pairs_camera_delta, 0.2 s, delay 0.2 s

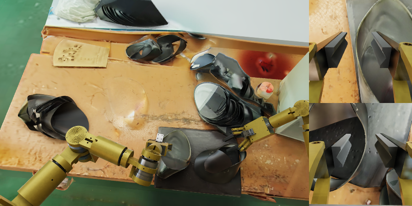R 355 204 1141, -56 49 67, -23 -87 44, 39. L 30 194 1116, 11 8 99, 98 18 -12, 38. Camera 1179, 2 -47 -88

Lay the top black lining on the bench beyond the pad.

R: position x=+53 y=-27 z=-50 rotation rx=-0.1 ry=-0.4 rz=+0.4 grip=+1 | L: position x=-34 y=-33 z=-52 rotation rx=+1.5 ry=-3.5 rz=+3.2 grip=+2
